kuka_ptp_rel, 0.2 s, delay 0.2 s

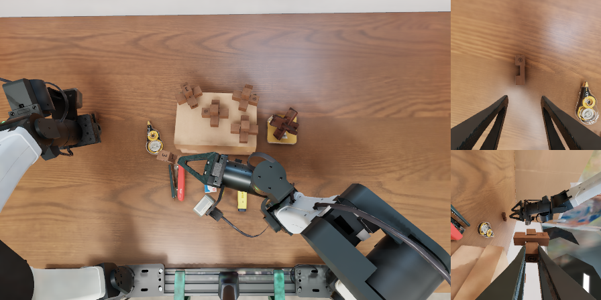R joints 42 111 29 82 -34 -96, 258 94 160, 27 96 0, -10 3 99, 17. L joints 16 101 60 -29 4 7, 359 358 67, 35 4 -94, 18 -98 2, 52. Camera 145 4 705, 25 1 -97, 0 -100 -1

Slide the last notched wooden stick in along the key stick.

R: GRIP(0.0)
L: PTP_REL {A1 0.05, A2 0.06, A3 0.09, A4 -0.10, A5 -0.02, A6 0.08}
L: GRIP(51.6)
